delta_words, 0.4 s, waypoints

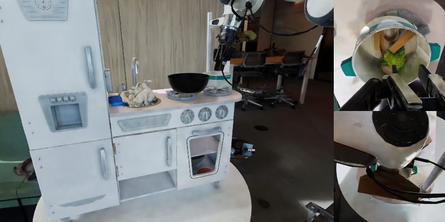R 228 108 890, -26 95 -19, 27 -12 -96, 38. Camera 669, -1 32 95, 100 3 0

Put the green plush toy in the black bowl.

R left 10 up 4 away 15 tipnear 3 cw 5 tipleft 5 open 1
